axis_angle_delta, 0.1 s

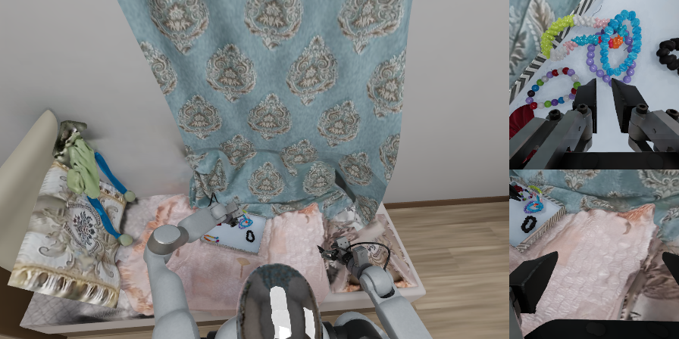R 413 -315 275, 77 25 -58, 30 -95 -2, 98. L 665 91 72, 33 -32 -89, -89 -41 -18, 17. Camera -69 42 1345, 66 -4 -75, -7 -100 0

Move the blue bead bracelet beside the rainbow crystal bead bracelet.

left position: 0.1 -0.9 0.0; rotation: -0.53 -0.31 0.79 1.8; gripper: 1.6
